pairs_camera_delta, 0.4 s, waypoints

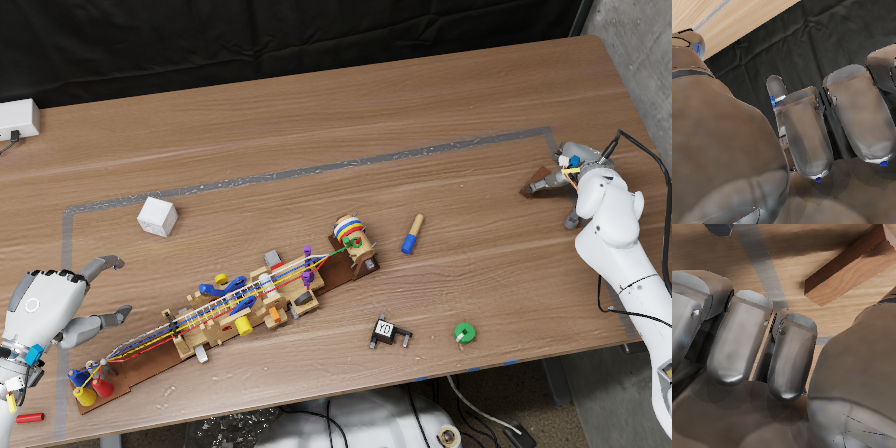R 427 -91 1278, -18 41 90, -67 61 -41, 91, tips -76 -111 232, -75 -220 232, -30 -145 134, -9 -147 131, 10 -153 122. L -335 98 970, 34 -10 94, -13 -99 -6, 57, tips -68 135 226, -67 204 227, -30 153 127, -9 155 123, 10 161 115. Camera 1131, 0 -47 -88

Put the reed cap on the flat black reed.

R: position x=-6 y=+12 z=+28 rotation rx=+0.9 ry=-0.7 rz=+0.1 grip=+3 thumb thumb_x=+0 thumb_y=+0 thumb_z=+0 index index_x=+0 index_y=+0 index_z=+0 middle middle_x=+0 middle_y=+0 middle_z=+0 ring ring_x=+0 ring_y=+0 ring_z=+0 | L: position x=+0 y=+0 z=+0 rotation rx=+0.0 ry=+0.0 rz=+0.1 grip=+3 index index_x=+0 index_y=-1 index_z=+0 ring ring_x=+0 ring_y=+0 ring_z=+0
